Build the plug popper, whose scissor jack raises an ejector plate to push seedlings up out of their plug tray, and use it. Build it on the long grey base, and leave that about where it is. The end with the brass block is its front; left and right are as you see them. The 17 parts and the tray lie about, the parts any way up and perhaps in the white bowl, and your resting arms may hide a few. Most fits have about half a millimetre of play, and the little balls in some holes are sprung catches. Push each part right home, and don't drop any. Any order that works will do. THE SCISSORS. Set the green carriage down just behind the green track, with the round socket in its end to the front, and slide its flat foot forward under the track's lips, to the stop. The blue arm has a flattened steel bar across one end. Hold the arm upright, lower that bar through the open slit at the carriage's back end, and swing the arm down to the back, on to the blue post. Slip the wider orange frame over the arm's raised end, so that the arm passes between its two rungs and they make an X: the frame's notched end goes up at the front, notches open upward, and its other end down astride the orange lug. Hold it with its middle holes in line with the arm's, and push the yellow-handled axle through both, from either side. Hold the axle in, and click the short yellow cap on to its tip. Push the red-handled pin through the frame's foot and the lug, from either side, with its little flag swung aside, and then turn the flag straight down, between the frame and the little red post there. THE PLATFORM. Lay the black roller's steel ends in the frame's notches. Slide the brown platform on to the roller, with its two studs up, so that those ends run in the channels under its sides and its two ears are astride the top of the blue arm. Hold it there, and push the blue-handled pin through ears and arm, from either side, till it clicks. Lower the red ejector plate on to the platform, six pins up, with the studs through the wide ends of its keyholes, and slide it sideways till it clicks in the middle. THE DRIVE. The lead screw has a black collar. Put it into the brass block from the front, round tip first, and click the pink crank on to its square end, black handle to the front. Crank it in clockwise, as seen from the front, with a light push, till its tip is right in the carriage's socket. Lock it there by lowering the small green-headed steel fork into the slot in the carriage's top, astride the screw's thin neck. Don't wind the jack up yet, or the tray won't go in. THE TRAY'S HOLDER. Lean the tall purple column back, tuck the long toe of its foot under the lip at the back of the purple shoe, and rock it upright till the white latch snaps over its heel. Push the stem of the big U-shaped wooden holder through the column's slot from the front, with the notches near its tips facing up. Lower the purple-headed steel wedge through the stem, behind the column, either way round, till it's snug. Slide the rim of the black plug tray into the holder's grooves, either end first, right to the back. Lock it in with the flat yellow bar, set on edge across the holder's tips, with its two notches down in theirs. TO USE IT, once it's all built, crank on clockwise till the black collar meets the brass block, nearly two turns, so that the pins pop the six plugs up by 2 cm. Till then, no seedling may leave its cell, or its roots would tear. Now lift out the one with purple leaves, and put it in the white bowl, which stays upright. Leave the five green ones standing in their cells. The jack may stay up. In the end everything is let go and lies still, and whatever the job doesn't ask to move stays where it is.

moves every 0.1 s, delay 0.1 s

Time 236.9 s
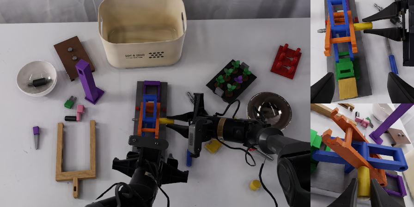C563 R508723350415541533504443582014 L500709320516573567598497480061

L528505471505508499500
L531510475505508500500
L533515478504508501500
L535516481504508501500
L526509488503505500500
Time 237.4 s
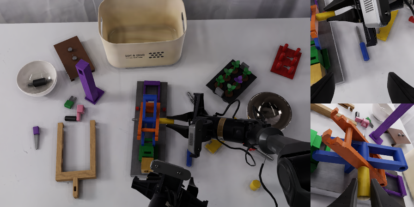C563 R508723350415541533504443582014 L513711309526569568594498466061

L529507490503504499500
L534508489503504498500
L541511486503506498500
L529508490503504499500
L530508494502503499500
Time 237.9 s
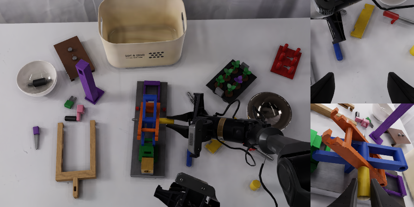C563 R508723350415541533504443582014 L526716304532566568591499458061

L535509496502502499500
L542512496502503499500
L530509496
L529509500
L534509503
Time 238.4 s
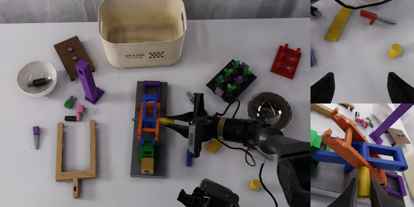C563 R508723350415541533504443582014 L539720302536565567589498454061

L538511504
L527510503
L521509503
L519508503
L518507503
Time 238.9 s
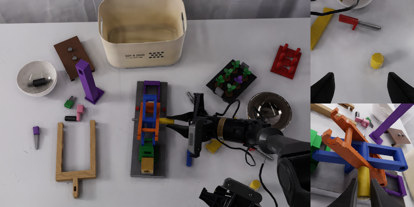C563 R508723350415541533504443582014 L552723304538564567588498453061

L515507502
L512506502
L509505502
L508505501
L507505501
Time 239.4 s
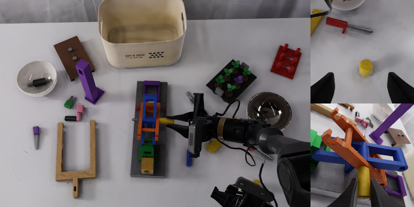C563 R508723350415541533504443582014 L558725305537564567588498453061

L507505501
L507504501
L504503501
L501503501
L500503500
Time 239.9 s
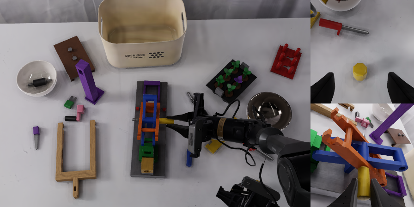C563 R508723350415541533504443582014 L561726306537564567588498453061

L499502500
L499502500
L499502500
L499502500
L499502500
L499502500
hold
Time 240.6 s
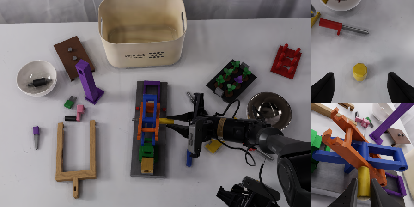C563 R508723350415541533504443582014 L561726306537564567588499453061

hold
hold
hold
hold
hold
L504509506500500499474
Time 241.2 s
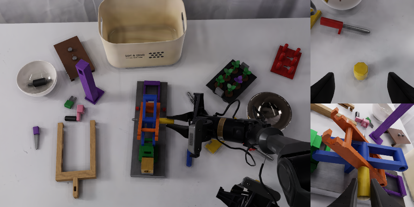C563 R508723350415541533504443582014 L561727306536564568589499454061

L507517511500500499474
L508521514500500500486
L507518515
L507513515
L507509512
